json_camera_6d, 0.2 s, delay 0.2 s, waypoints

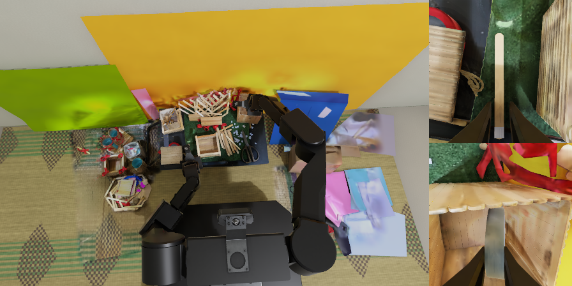R 188 -188 1253, -4 -8 100, 6 -100 -8, 18. L -120 84 1278, -9 -25 96, 97 -23 3, 19. Camera 1240, 0 -35 -94
{"right": {"position": [0.188, -0.188, 1.253], "rotation": [-0.998, -0.052, -0.042, 0.055, -0.996, -0.076], "gripper": 0.018}, "left": {"position": [-0.120, 0.084, 1.278], "rotation": [-0.215, -0.939, -0.267, 0.973, -0.230, 0.027], "gripper": 0.019}}

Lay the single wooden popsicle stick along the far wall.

{"right": {"position": [0.182, -0.188, 1.252], "rotation": [-0.998, -0.046, -0.046, 0.049, -0.996, -0.076], "gripper": 0.000}, "left": {"position": [-0.120, 0.085, 1.279], "rotation": [-0.216, -0.939, -0.266, 0.973, -0.230, 0.020], "gripper": 0.018}}
